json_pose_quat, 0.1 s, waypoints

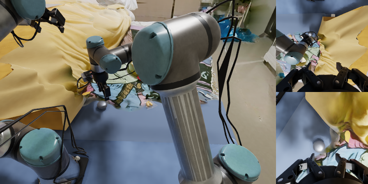R 406 214 56, -1 -1 -100, 81 59 -1, 76. L 372 368 423, 48 -1 -88, -2 100 -2, 88. Camera -288 -29 735, 73 6 -68, 9 -100 0
{"right": {"position": [0.406, 0.214, 0.056], "rotation": [0.002, -0.454, -0.891, 0.004], "gripper": 0.076}, "left": {"position": [0.372, 0.368, 0.423], "rotation": [0.247, -0.011, 0.969, -0.009], "gripper": 0.088}}

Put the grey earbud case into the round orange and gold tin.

{"right": {"position": [0.373, 0.218, 0.054], "rotation": [0.001, -0.454, -0.891, 0.003]}}
